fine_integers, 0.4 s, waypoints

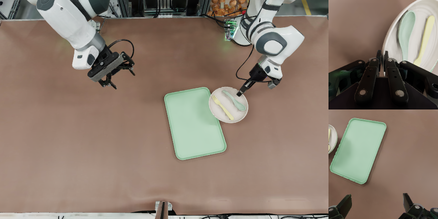R 480 -147 307, 17 37 -91, 53 -82 -23, 86. L 438 408 89, 37 -37 -85, 58 -62 52, 5. Camera 828 27 937, -34 -2 -94, 0 100 -2
48001,-14666,30664,-26983,-7391,-3772,8560,43814,40831,8927,24376,9699,2879,508

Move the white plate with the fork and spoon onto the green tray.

47988,-14679,30670,-26984,-7391,-3773,8560,48161,29555,7239,23893,11443,3212,0
